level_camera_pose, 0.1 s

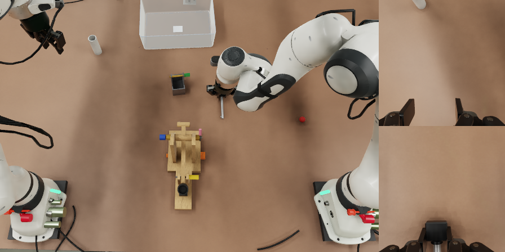R 124 1137 671, 0 98 21, 100 0 0, 28. L -458 823 669, 1 100 0, 91 -1 -41, 54. Camera 1154, -1 91 42, 100 1 0
R531784418500598521600500500028 L385706417501600500591499459054

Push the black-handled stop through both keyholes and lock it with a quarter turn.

R533785415499598522600500502000
